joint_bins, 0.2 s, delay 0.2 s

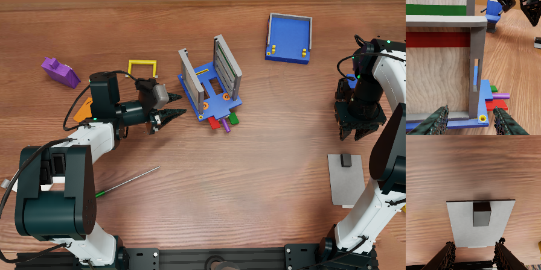R joints -11 117 88 -82 6 -9, 288 -329 84, -38 -4 -92, -2 -100 5, 28. L joints 0 103 45 15 67 39, 363 93 132, 28 -92 -26, -95 -30 2, 32. Camera 18 46 899, 33 -1 -95, -3 -100 0

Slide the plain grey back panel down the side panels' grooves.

125 132 129 127 128 127 80 128 128 128 128 128 128 94
